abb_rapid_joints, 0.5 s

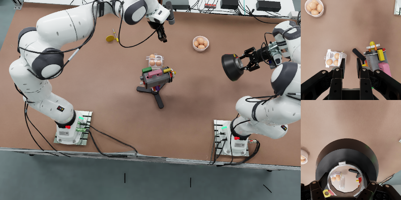R joints -40 -13 17 -144 41 104 47, 375 -515 230, -6 66 -75, -100 -1 8, 78. L joints -22 10 -29 -96 -12 120 34, 400 -33 401, -2 -38 -93, -99 -14 8, 27. Camera -302 10 1276, 36 1 -93, 6 -100 1
T_ROB_R: MoveAbsJ [-39.7,-13.4,17.1,-144.4,41.0,104.4,47.2], vmax, fine, tool0;
T_ROB_R: g_MoveTo 78.0;
T_ROB_L: MoveAbsJ [-22.1,9.9,-28.9,-95.8,-12.0,120.4,34.3], vmax, fine, tool0;
T_ROB_L: g_MoveTo 27.1;

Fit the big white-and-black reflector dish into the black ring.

T_ROB_R: MoveAbsJ [-36.6,-11.4,18.7,-141.9,51.7,99.2,53.2], vmax, fine, tool0;
T_ROB_R: g_MoveTo 37.6;
T_ROB_L: MoveAbsJ [-16.2,7.0,-28.6,-101.9,-27.9,130.7,52.7], vmax, fine, tool0;
